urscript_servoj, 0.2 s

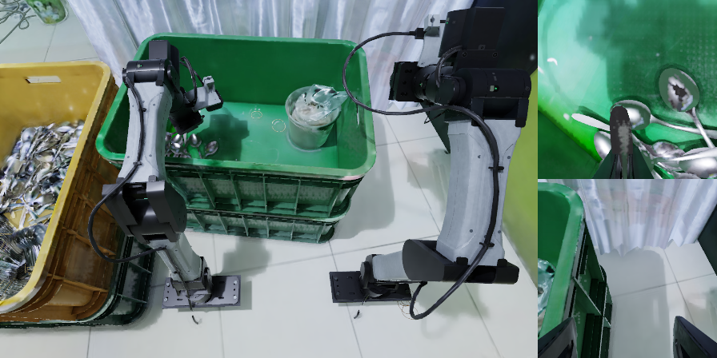R joints -4 81 117 -75 0 0, 330 -253 522, 78 -6 -62, -8 -100 0, 59. L joints 2 101 111 -80 3 63, 387 234 348, 34 -4 -94, -83 -48 -28, 8. Camera -120 33 941, 48 0 -87, -3 -100 -2
servoj([-0.0687, 1.4135, 2.0502, -1.3052, 0.0046, 0.0032]) # right
rq_move(102) # right
servoj([0.0379, 1.7671, 1.9337, -1.3876, 0.0578, 1.0995]) # left
rq_move(235) # left

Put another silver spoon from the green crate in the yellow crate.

rq_move(99) # right
servoj([0.0283, 1.7358, 1.9574, -1.3996, 0.0479, 1.0837]) # left
rq_move(255) # left
